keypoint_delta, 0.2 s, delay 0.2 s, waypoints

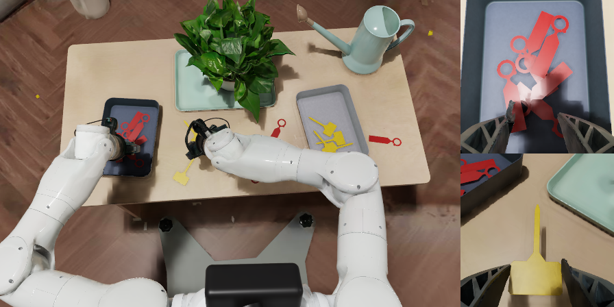R -101 1115 415, -39 81 45, 76 1 65, 47. L -337 1096 376, 2 95 31, 100 0 -7, 41. Camera 1177, 0 95 31, 100 0 0

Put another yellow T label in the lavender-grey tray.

R503500500511500510493499494 L502500501506500498497500499
